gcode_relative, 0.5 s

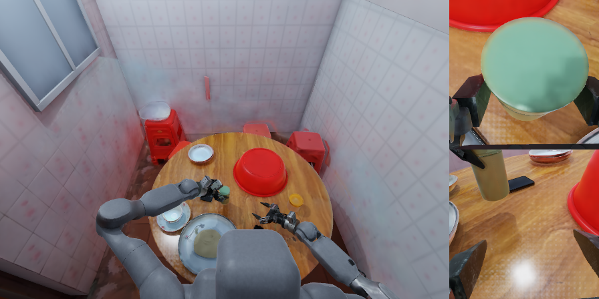R 501 -113 97, 58 74 -34, 79 -62 0, 88. L 573 75 131, 37 -60 -70, -85 -53 0, 65. Camera -75 57 1192, 69 2 -72, 3 -100 0

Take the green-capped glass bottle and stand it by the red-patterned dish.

T1 G91 G1 X-8.4 Y-45.1 Z-4.4 A-0.1 B0.4 C-7.2 S88.1
T2 G91 G1 X17.1 Y54.3 Z-5.2 A0.0 B0.0 C0.0 S23.8
